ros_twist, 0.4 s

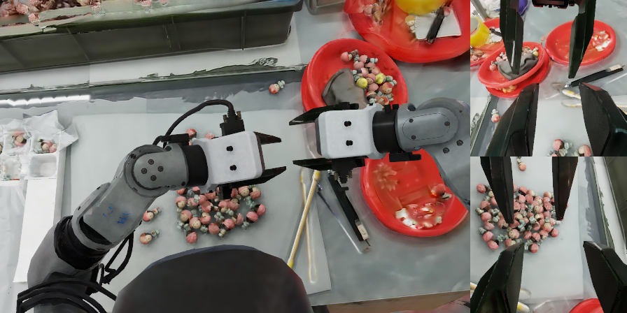R 258 -118 173, 24 75 -62, 96 -9 27, 45. L 243 -82 177, 8 -91 -40, -97 2 -24, 31. Camera 98 -4 675, 29 -5 -95, -17 -99 0

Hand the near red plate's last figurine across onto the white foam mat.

right_twist: {linear: {x: 0.027, y: -0.004, z: -0.022}, angular: {x: 0.14, y: 0.14, z: -0.54}}
right_gripper: {position: 0.040}
left_twist: {linear: {x: 0.000, y: 0.015, z: -0.004}, angular: {x: 0.00, y: 0.03, z: 0.01}}
left_gripper: {position: 0.032}
